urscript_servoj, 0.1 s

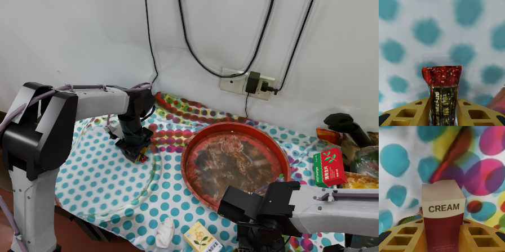R joints 61 75 32 -48 0 71, 77 -161 23, -2 -1 -100, -16 -99 2, 23. L joints -22 122 85 -54 0 -78, 359 164 16, -1 1 -100, 83 -56 -1, 22. Camera -97 -6 674, 66 1 -75, 1 -100 0
servoj([1.0719, 1.3085, 0.5592, -0.8441, -0.0036, 1.2364]) # right
rq_move(193) # right
servoj([-0.3864, 2.1217, 1.4796, -0.9449, 0.0067, -1.3578]) # left
rq_move(194) # left

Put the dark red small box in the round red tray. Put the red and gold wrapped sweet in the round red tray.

servoj([1.0660, 1.2841, 0.5928, -0.8943, -0.0037, 1.2308]) # right
rq_move(250) # right
rq_move(248) # left
